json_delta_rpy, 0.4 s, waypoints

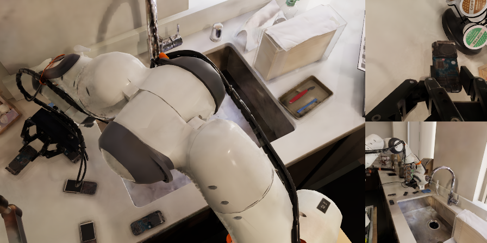R 556 436 50, -10 84 -54, 71 43 55, 37. Camera -4 206 961, 45 -21 -87, -42 -91 0

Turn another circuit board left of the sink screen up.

{"arm": {"position": {"x": -13.7, "y": -2.4, "z": 35.4}, "rotation": {"roll": -1.3, "pitch": -36.7, "yaw": 17.7}, "grip": 0.00}}
